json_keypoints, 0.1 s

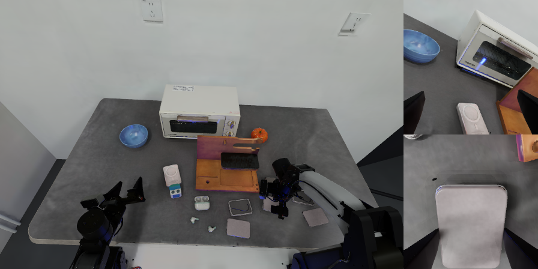R 227 -270 32, -1 -2 -100, 96 -27 -1, 59. L 227 275 186, 98 -14 -16, -4 -87 50, 88. Camera -70 46 812, 64 -1 -77, 2 -100 3
{"right": {"points": [228.8, -267.1, 152.0, 189.0, -259.3, 32.3, 265.2, -280.9, 31.8]}, "left": {"points": [110.3, 292.6, 205.9, 225.0, 228.7, 213.1, 229.9, 322.2, 159.7]}}

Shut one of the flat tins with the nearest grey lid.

{"right": {"points": [229.0, -265.8, 148.0, 210.6, -263.0, 28.0, 247.2, -273.4, 28.1]}, "left": {"points": [110.3, 292.6, 206.0, 225.0, 228.7, 213.2, 229.9, 322.2, 159.8]}}
